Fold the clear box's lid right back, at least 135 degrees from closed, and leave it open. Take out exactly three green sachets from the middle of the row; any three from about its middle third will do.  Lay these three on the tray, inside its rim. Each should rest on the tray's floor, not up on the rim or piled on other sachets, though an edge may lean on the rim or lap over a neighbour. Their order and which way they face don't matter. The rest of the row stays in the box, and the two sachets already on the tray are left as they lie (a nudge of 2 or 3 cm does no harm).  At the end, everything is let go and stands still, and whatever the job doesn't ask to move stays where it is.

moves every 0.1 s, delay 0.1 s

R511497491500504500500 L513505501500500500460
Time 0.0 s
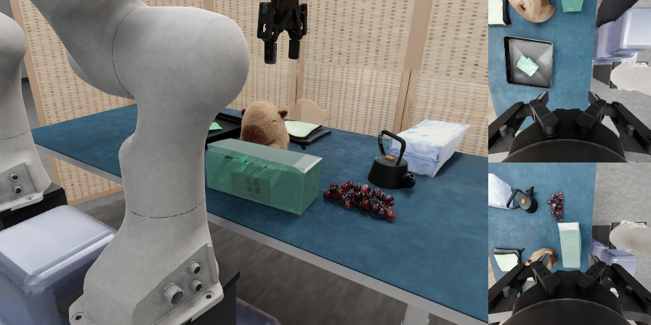C524 R520525428500600499442499419085e452440332 L416524499502600500443501418085e350440401

R521495483500507500500 L526510502500499500460
R529492476500509500500 L537514502500498500460
R528492478500509500500 L536514503500498500460
R527493478499509500500 L533512501500499499460
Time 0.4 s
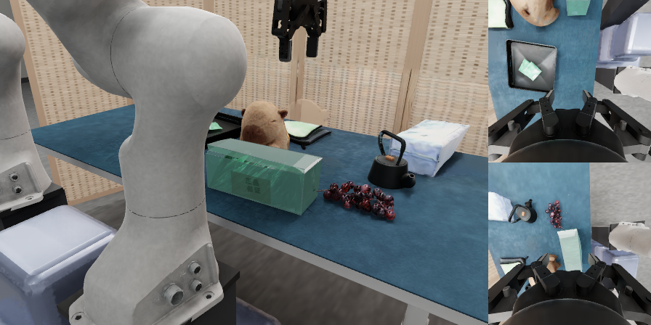C524 R528523422499600499433499425085e451440332 L426528500502600500445501417056e354437407

R527494478499509500500 L533513499500499499460
R528494478499509500500 L534513497500498500460
R528493479500509500500 L534513496500498500469
R528493478500509500500 L534513494500498500479
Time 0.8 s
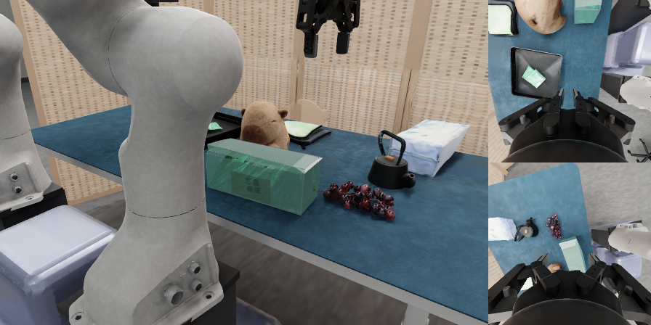C524 R539521413500600499424499435085e450440334 L440534499502600501446502416016e360434415

R528493478500509500500 L533514492500498499489
R528494478499509500500 L532513489
R528493478499509500500 L531513488500499499500
R528493479499509500500 L530513486500498500500
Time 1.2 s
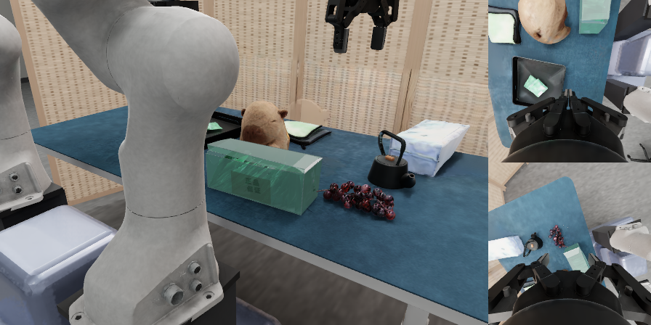C524 R551518403500600500416500446085e452438337 L453539495503600501448502415001e367433421

R527493479500509501500 L530514484
R528494478500509501500 L528512482500494499499
R528493478499509500500 L526511482500490498499
R528493478499509500500 L523511481500486497499
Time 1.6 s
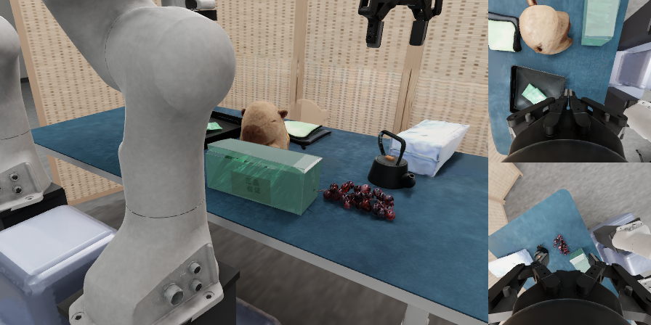C524 R562515394499600500409499458085e456436341 L464544488504600501454503411001e373432425

R527493479499509500500 L522512480500482497499
R528494477500509500500 L521512478501481496499
R528493478500509500500 L520511476501481496499
R526494480500508501500 L519511474500481496499
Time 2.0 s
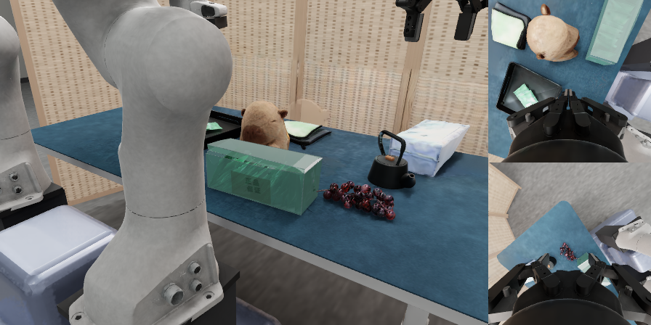C524 R573512385500600500404500471085e461434345 L473549480508600503478505403001e376432426

R524494482499507501500 L518511474500481497499
R514497491500504501500 L518510473501481497499
R504499498 L518510471501481497499
R498500501 L516510470501481497499
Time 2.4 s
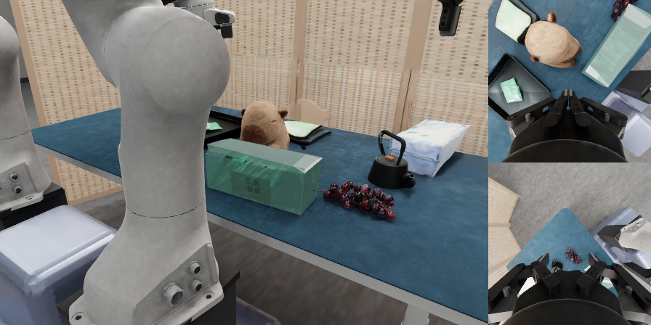C524 R581510379499600499402499479085e466433348 L480553468511599506507505400001e379433425

L515510471501481497499
L513510470501482497499
L513509469501483497499
L512509469501483497499
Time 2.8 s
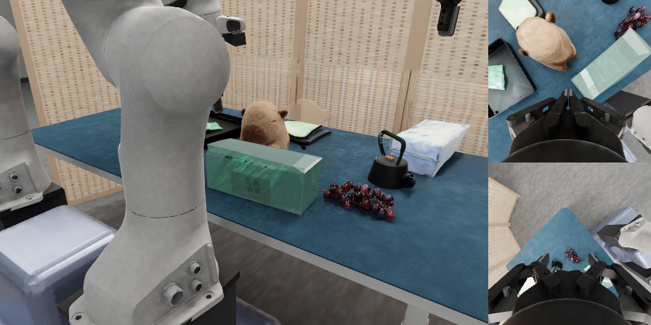C524 R580510380499600500402499479085e466433348 L486556455513599510534505406001e381433424

L512508469501483497499
L511508468501483497499
L510508468501484497499
L509507467501485497499
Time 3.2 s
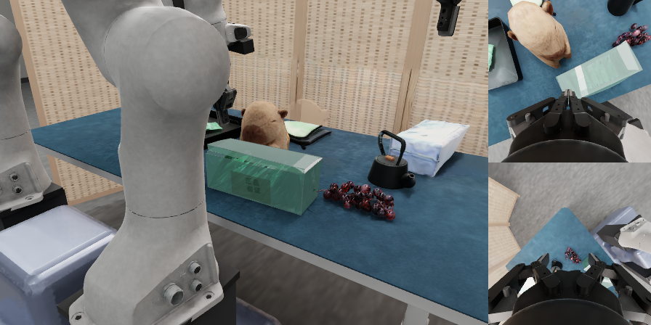C524 R580510380499600500402499479085e466433348 L490560442515598515556504417001e385433425

L509507467501485497499
L508506470501485498499
L507505475500487498499
L506503481500490498499
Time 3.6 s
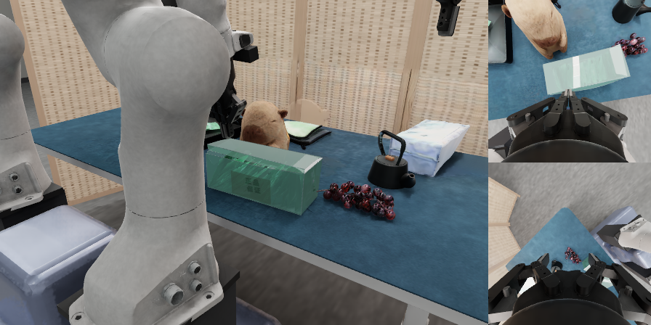C524 R580510380499600500402499479085e466433348 L493562429515597519573502431001e389434427

L503502490500495499499
L502502491500496500499
L503502491500495500499
L503503489501495499499
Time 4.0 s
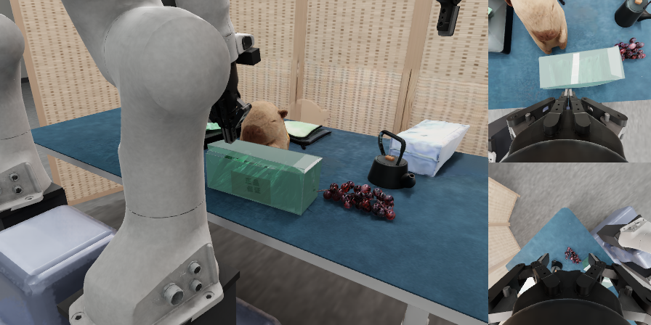C524 R580510380499600500402499479085e466433348 L494563424514597520579501438001e391435430

L503502490501496499499
L503501493500496499499
L502501493500496500499
L502501493500497500499
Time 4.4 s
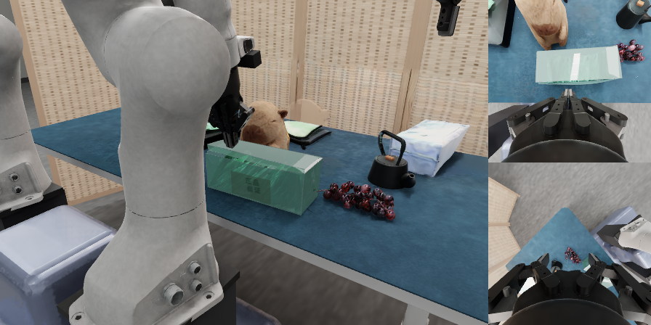C524 R580510380499600500402499479085e466433348 L495564420514597521582500443001e394435432

L502501493500497500499
L502501496
L501501499
hold
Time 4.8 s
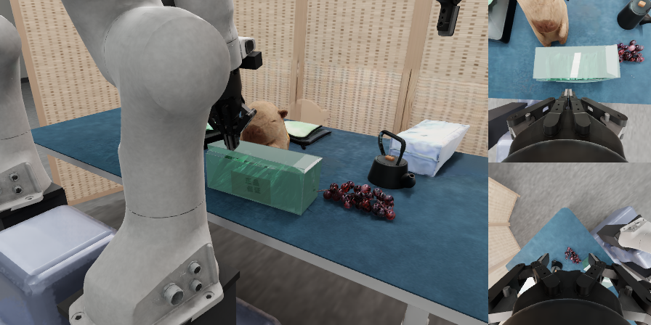C524 R580510380499600500402499479085e466433348 L495564418514597522584500446001e396436434

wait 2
L502508505
L503516510
L506519512
L507516510
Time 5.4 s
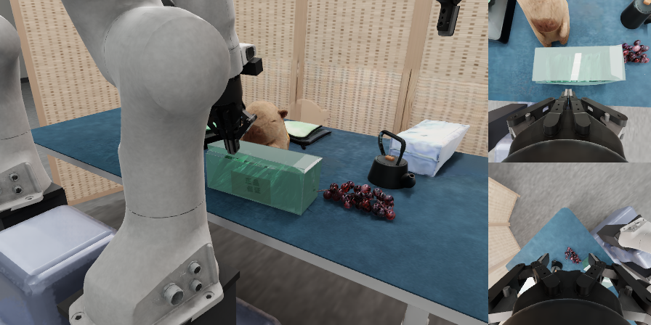C524 R580510380499600500402499479085e466433348 L496568421513597522584501446001e398437437

L507508507
L505505505
L505501506
L505500506
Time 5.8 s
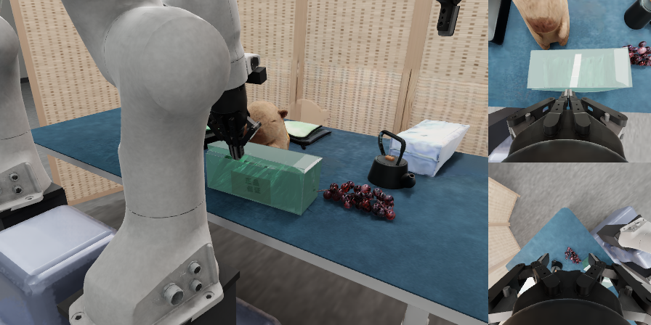C524 R580510380499600500402499479085e466433348 L498572424514597522584500446001e403440442

L504495504
L503491503
L502486503
L501484504
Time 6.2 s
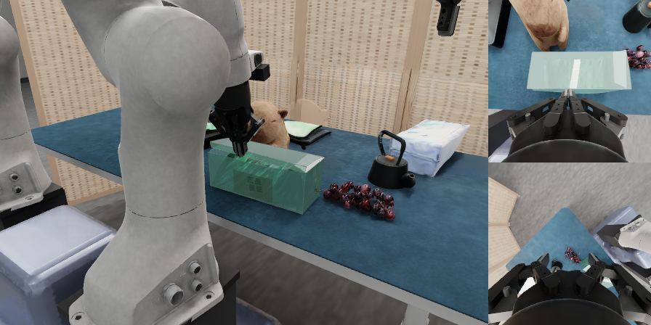C524 R580510380499600500402499479085e466433348 L500570426514597522584500446001e403439442

L498491499
L495499495
L495510494
L498514497
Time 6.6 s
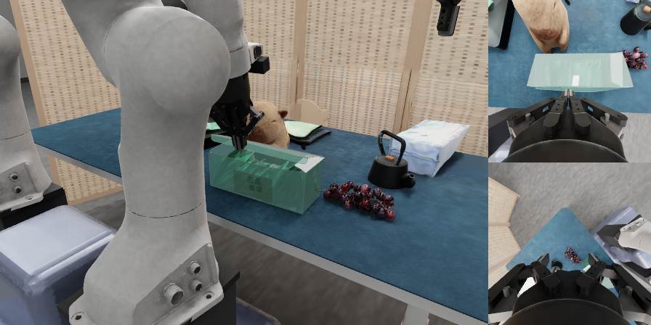C524 R580510380499600500402499479085e466433348 L499568425513597522584500446001e400438440

L503511503
L506504507
L507492508
L504489505
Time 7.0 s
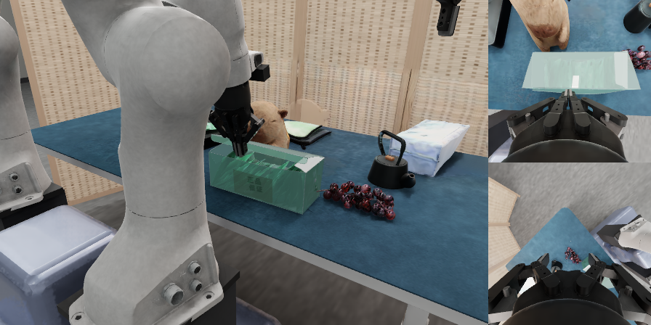C524 R580510380499600500402499479085e466433348 L500571426514597522584500446001e403439442

L503482506
L505477509
L508475515
L510475519
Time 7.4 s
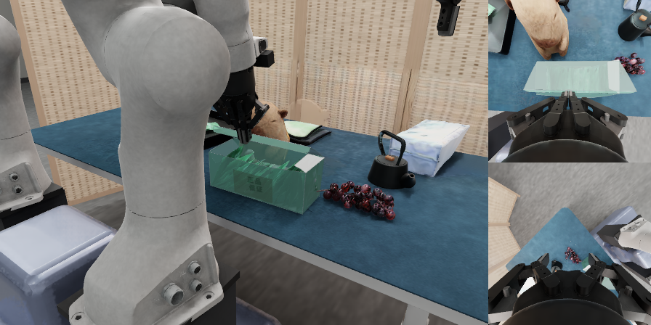C524 R580510380499600500402499479085e466433348 L502563430514597522584500446001e399438440

L514479524
L516481526
L512489518
L513495519
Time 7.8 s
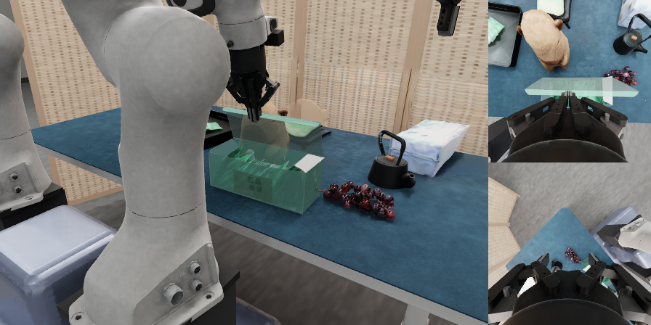C524 R580510380499600500402499479085e466433348 L508555440514597522584500446001e398437440

L515497523
L516497524
L515503521
L513509518
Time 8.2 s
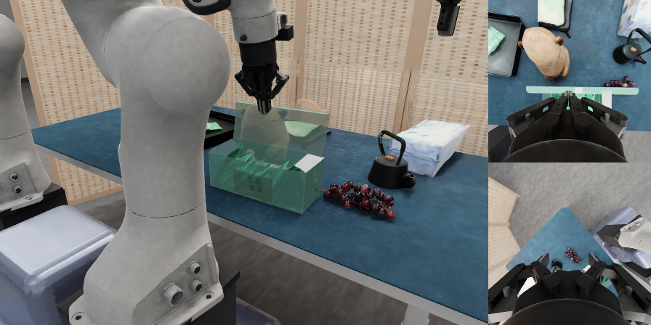C524 R580510380499600500402499479085e466433348 L513554449514597521584500446001e401439446

L514513520
L513515519
L510514512
L508512508
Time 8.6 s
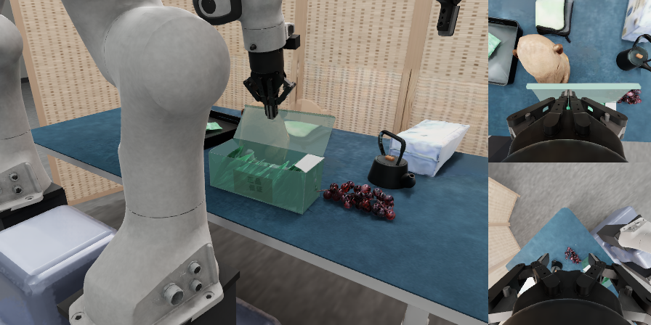C524 R580510380499600500402499479085e466433348 L518560456513597521584500446001e406443452

L505509506
L504506504
L500495493500500502499
L496487484499500505499
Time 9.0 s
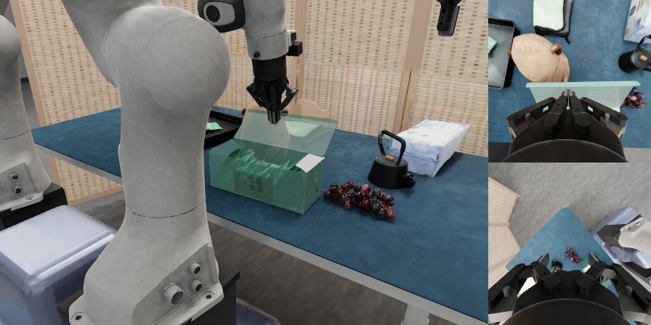C524 R580510380499600500402499479085e466433348 L520563458513597522584501446001e409445454

L495485473498500507514
L496488470498500508513
L499499468498500508510
L501504468498500508500
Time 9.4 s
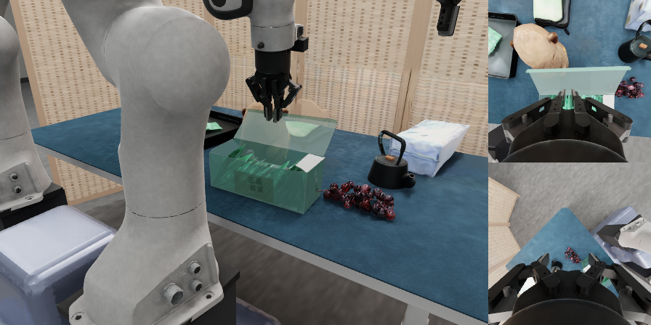C524 R580510380499600500402499479085e466433348 L518559448504598520584508446014e410445451

L503507469498500507500
L502507470498500507500
L502507470498500507500
L502508470498499507500
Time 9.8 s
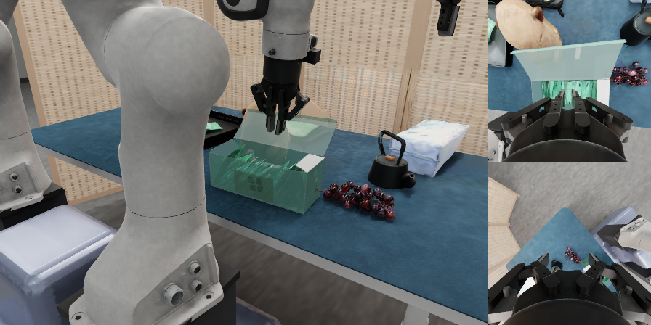C524 R580510380499600500402499479085e466433348 L518562435494598518582515445014e417449451

L502504482499499504500
L502504485499500504500
L500504486499500504500
L501506479498500505500
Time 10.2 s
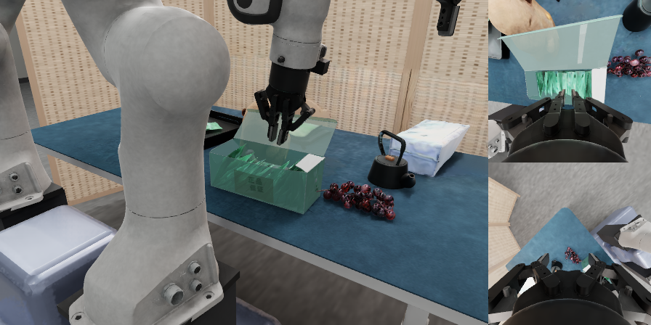C524 R580510380499600500402499479085e466433348 L518565427487598517582520446014e422453450

L502503487
L501501493499500502500
L500501493499500502500
L500503489
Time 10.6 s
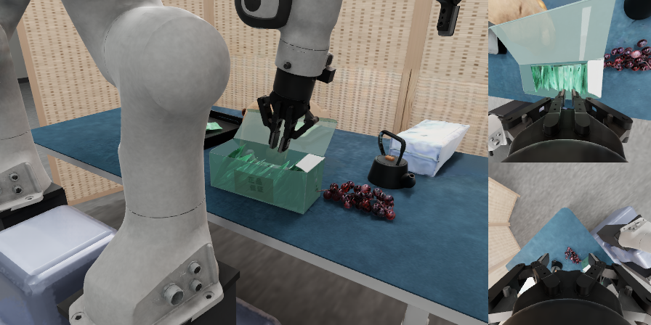C524 R580510380499600500402499479085e466433348 L519567422483597516581523446014e426456449

L501502490499500502500
L501501493
L501501493499500502500
L501501492499500502500
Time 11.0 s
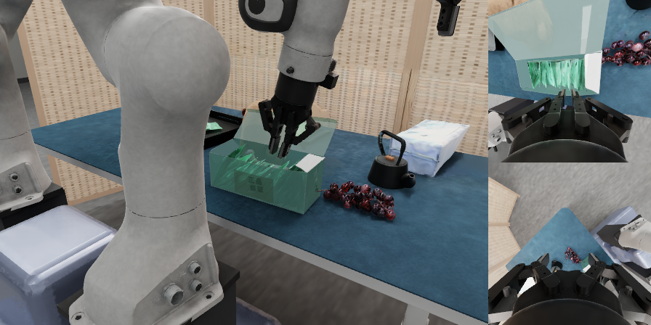C524 R580510380499600500402499479085e466433348 L519568418481597515580525445014e428458448

L500501493
L501500496
hold
hold
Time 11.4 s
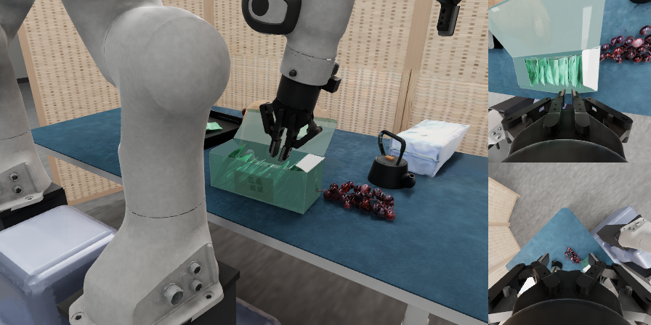C524 R580510380499600500402499479085e466433348 L519569416479597515580526445014e429460447

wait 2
L503502505
L506506510499499499500
L507510513498498498500
L506512512498498497500
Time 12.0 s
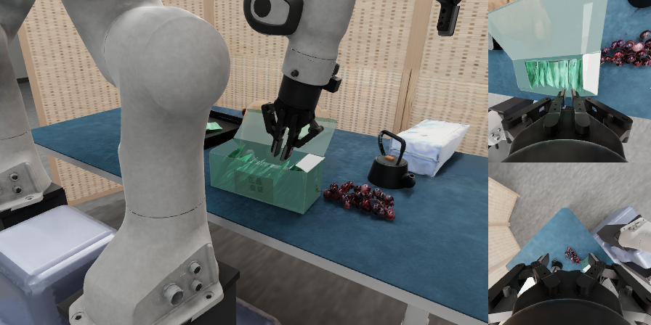C524 R580510380499600500402499479085e466433348 L520570419480597514580525446014e430460448

L503512509
L502513508499499498500
L501514504
L499514504
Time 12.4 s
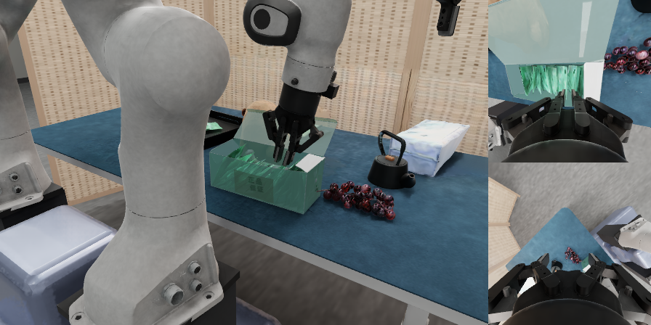C524 R580510380499600500402499479085e466433348 L521575423482598511582522447014e430461450

L499508501
L499506501
L498506502
L497506502
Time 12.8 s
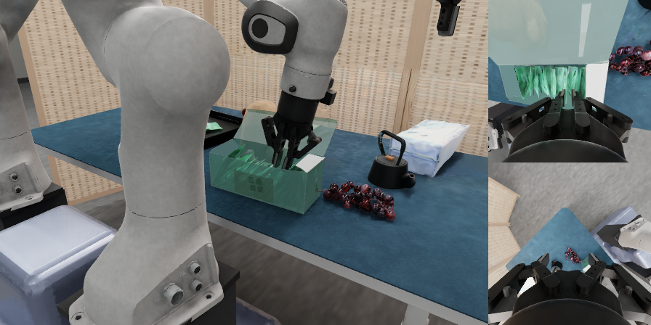C524 R580510380499600500402499479085e466433348 L521578423482598511582521447014e431462451

L496504503
L497500503
L495499503
L495499503
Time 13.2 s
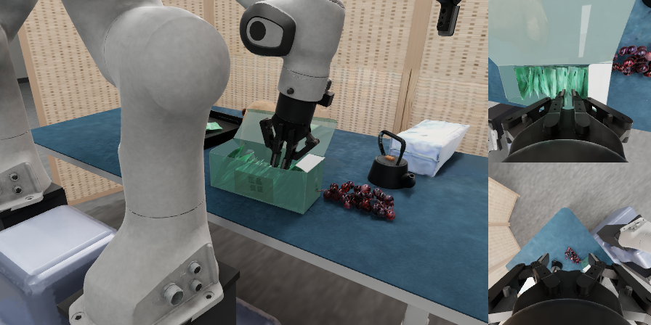C524 R580510380499600500402499479085e466433348 L520579424482598511582521447014e430462451

L495499502
L495498502
L497499501
L498499500
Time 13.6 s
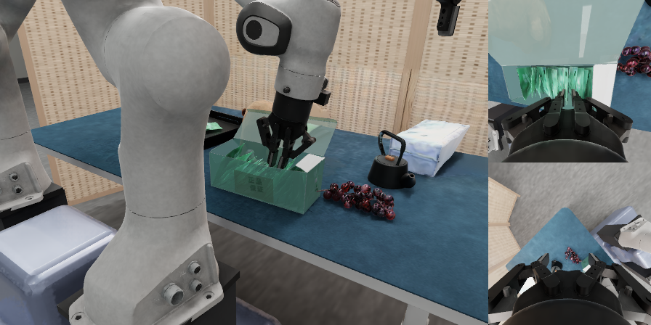C524 R580510380499600500402499479085e466433348 L518578425482598511582521447014e429461451

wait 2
L499503500
L499505501
L499506501
L498506501
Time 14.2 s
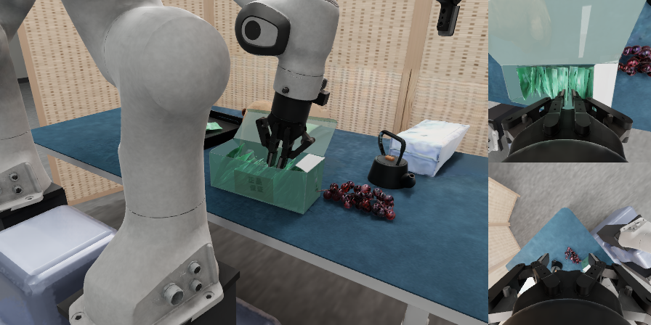C524 R580510380499600500402499479085e466433348 L518579425482598511582521447014e429460451

L498506501
L498505501
L498505501
L498504501
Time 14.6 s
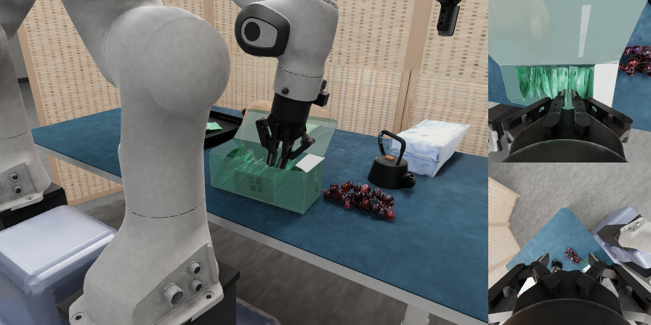C524 R580510380499600500402499479085e466433348 L518579425482598511582521447014e429460452

L499503501
L499503501
L499503501
L499503501
L499503501
L499502501
L499502501
L499502501
L499502501
L499502501
L499502501
L499499500
L500496500
L500494500
L501492500
L502493499
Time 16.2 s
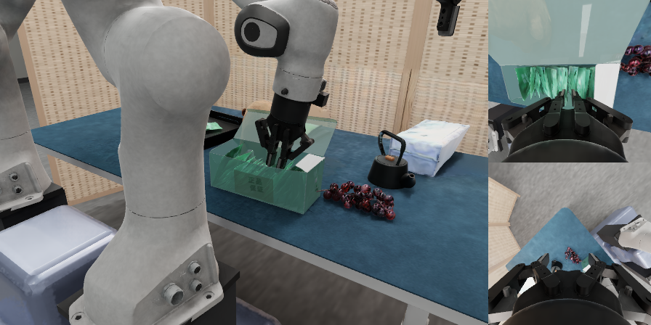C524 R580510380499600500402499479085e466433348 L518579425482598511582521447014e429460452

L501495499
L501497499
L501497499
L501497499
L501497499
L500497499
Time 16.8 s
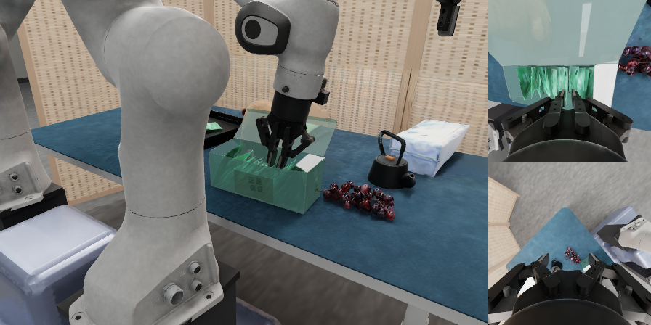C524 R580510380499600500402499479085e466433348 L518578425482598511582521447014e429460451

L500498500
hold
hold
hold
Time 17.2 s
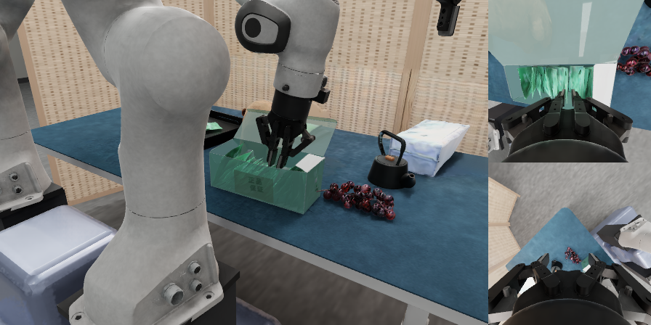C524 R580510380499600500402499479085e466433348 L518578425482598511582521447014e428460451

L500504500
L499506501
L499509501
L499509501
L500508500
L500506500
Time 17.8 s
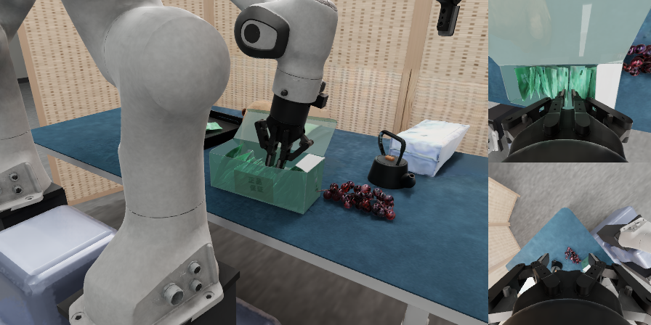C524 R580510380499600500402499479085e466433348 L517580426482598511582521447014e429461451

L501504500
L501503501
L501503500500500499485
L501502500500500499485
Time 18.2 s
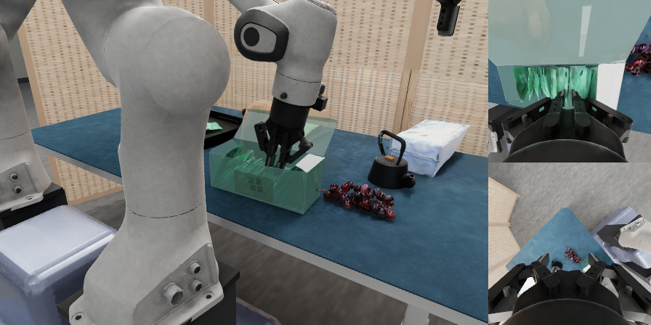C524 R580510380499600500402499479085e466433348 L517581426482598511582521447012e429461451

L500502500501500499490
L500501500501500500495
L500501500501500500495
L500501500500500500495
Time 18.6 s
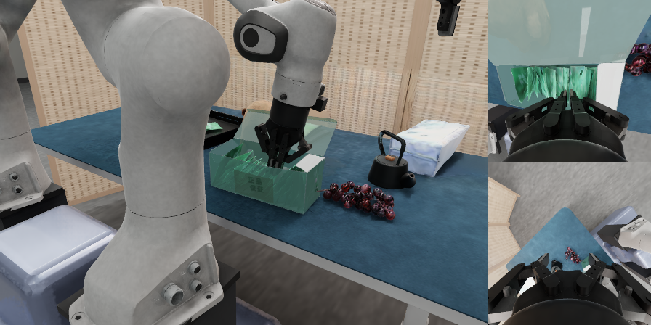C524 R580510380499600500402499479085e466433348 L517582425482598511582521447005e429461451

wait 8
L501499499
L502497499
L505492497
L507487496
L510480493
L511475492
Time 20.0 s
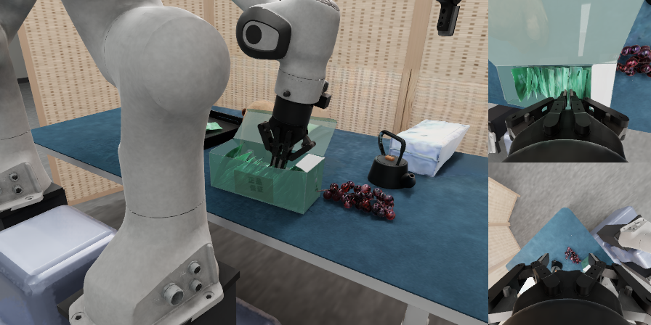C524 R580510380499600500402499479085e466433348 L520579424483598511582520447005e430461450

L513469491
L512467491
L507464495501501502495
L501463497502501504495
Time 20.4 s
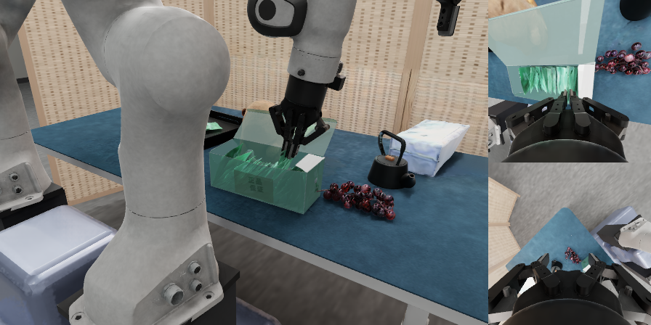C524 R580510380499600500402499479085e466433348 L525569421483598512582521447005e430460448

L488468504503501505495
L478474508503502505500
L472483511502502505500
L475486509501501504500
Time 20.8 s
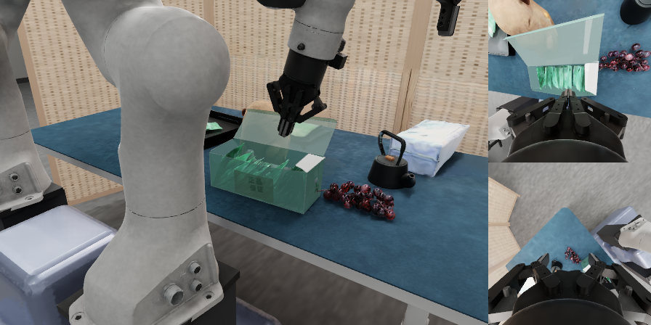C524 R580510380499600500402499479085e466433348 L520558423477596516579528446001e427457445

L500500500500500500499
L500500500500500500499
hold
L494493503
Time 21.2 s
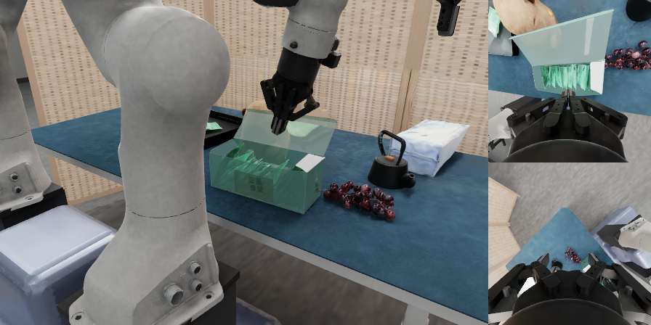C524 R580510380499600500402499479085e466433348 L518558424476596517579529445001e425455445

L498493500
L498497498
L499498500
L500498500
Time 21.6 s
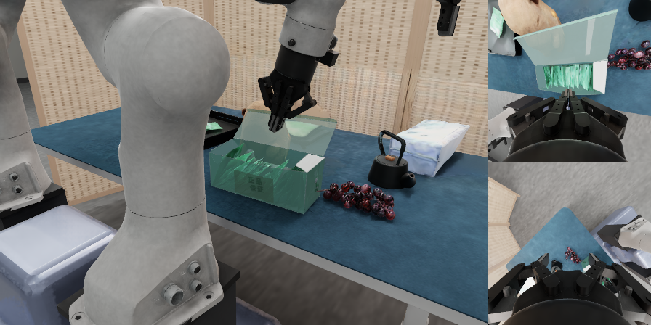C524 R580510380499600500402499479085e466433348 L517557425476595517578530446001e424454445

hold
hold
hold
L506512499498499498514
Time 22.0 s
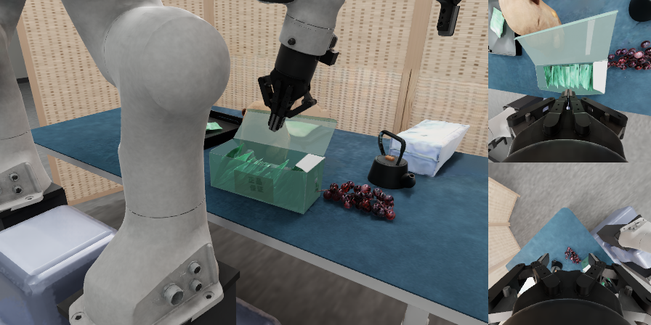C524 R580510380499600500402499479085e466433348 L517556425475595517578530446001e424454445

L511524498497498495513
L512534499496497494510
L509532500497498495500
L506516500499499497500
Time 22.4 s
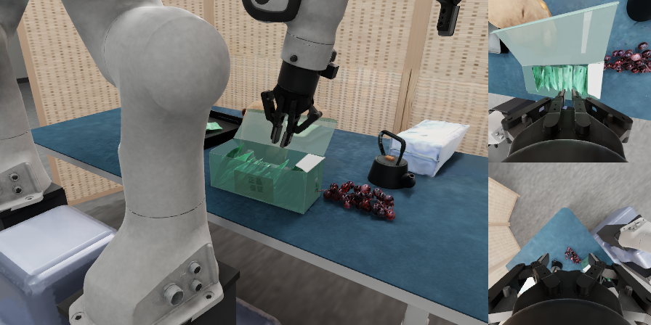C524 R580510380499600500402499479085e466433348 L520566424480597512581523447015e426456447

L502514501
L500515501
L500517501
L500514501
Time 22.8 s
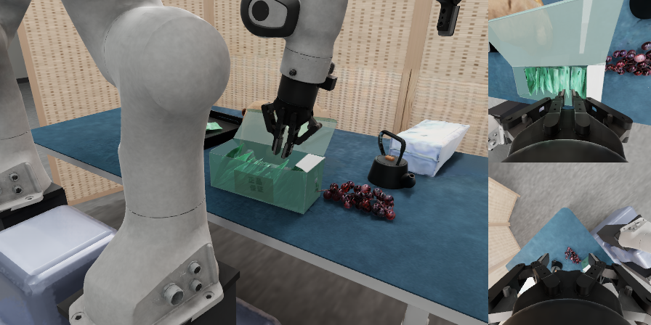C524 R580510380499600500402499479085e466433348 L521572424482598511582521447014e428458447

L500509501
L500508501
L499508501
L499508502
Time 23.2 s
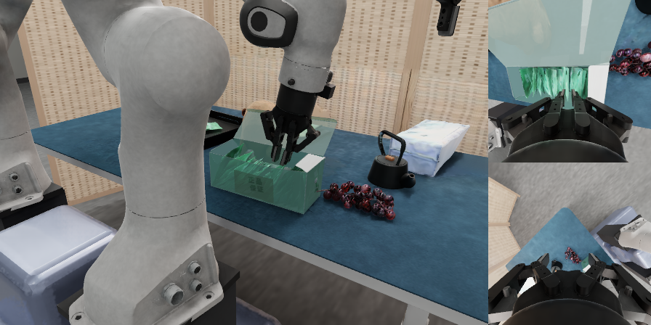C524 R580510380499600500402499479085e466433348 L520575425482598511582521447014e429459448

L499506501
L499503502
L498500502
L496500503
